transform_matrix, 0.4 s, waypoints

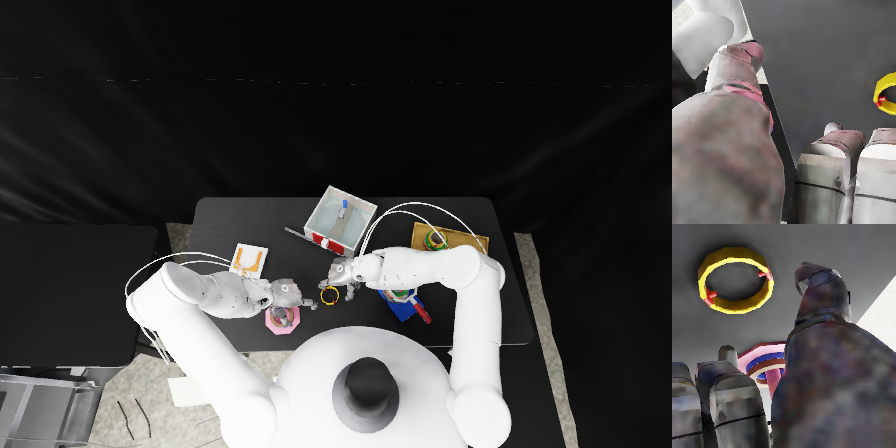R 367 53 70, -9 5 -99, -43 -90 0, 75, tips -51 -59 197, -47 -145 197, -18 -80 94, 2 -80 88, 23 -81 82. L 281 176 96, -21 -16 -97, 60 -80 0, 76, tips -51 59 197, -50 147 197, -17 77 97, 3 78 92, 24 78 85. Camera 8 50 1295, 45 1 -90, 0 -100 -1
right matrix: 0.898 -0.430 -0.092 0.367 -0.428 -0.903 0.047 0.053 -0.103 -0.003 -0.995 0.070; gripper: 0.075; thumb: -0.051 -0.059 0.197; index: -0.047 -0.145 0.197; middle: -0.018 -0.080 0.094; ring: 0.002 -0.080 0.088; little: 0.023 -0.081 0.082
left matrix: 0.772 0.601 -0.206 0.281 0.580 -0.799 -0.157 0.176 -0.259 0.002 -0.966 0.096; gripper: 0.076; thumb: -0.051 0.059 0.197; index: -0.050 0.147 0.197; middle: -0.017 0.077 0.097; ring: 0.003 0.078 0.092; little: 0.024 0.078 0.085

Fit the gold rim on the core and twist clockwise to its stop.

right matrix: 0.899 -0.428 -0.095 0.376 -0.426 -0.904 0.048 0.075 -0.106 -0.002 -0.994 0.027; gripper: 0.078; index: -0.046 -0.144 0.197
left matrix: 0.773 0.601 -0.206 0.281 0.580 -0.799 -0.156 0.177 -0.258 0.001 -0.966 0.096; gripper: 0.078; thumb: -0.050 0.060 0.197; ring: 0.003 0.078 0.091
